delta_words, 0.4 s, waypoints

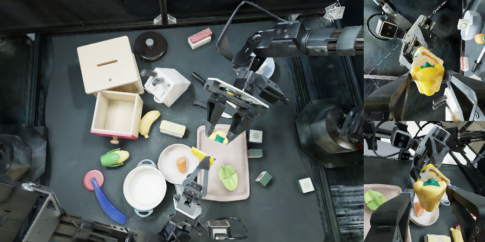R 86 511 95, -40 25 -88, -86 -45 26, 43. L 59 531 42, 47 -16 87, 10 99 13, 46. Camera 714, 1 97 24, 100 -1 0

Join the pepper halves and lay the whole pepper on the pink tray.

R right 0 tipaway 0 close 43 L right 9 up 4 away 11 tipaway 2 ccw 2 tipright 4 close 45
